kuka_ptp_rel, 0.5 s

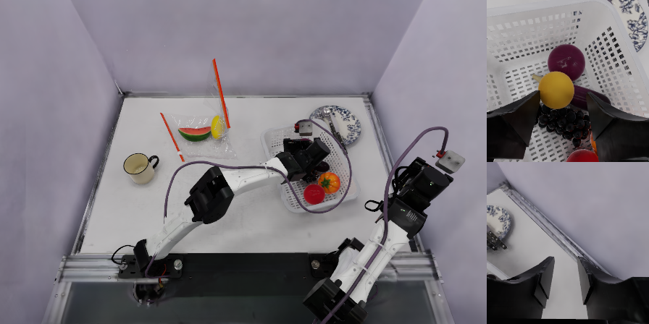R joints -45 37 42 -26 0 0, 189 -492 246, 66 -66 -35, -71 -71 0, 34. L joints -62 143 124 -21 -41 -43, 378 -210 98, 85 -20 -49, -11 -97 21, 71. Camera -170 2 944, 52 1 -86, 0 -100 -1

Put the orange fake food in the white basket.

R: GRIP(34.4)
L: PTP_REL {A1 -0.04, A2 0.03, A3 -0.27, A4 0.40, A5 -0.28, A6 -0.02}
L: GRIP(71.0)
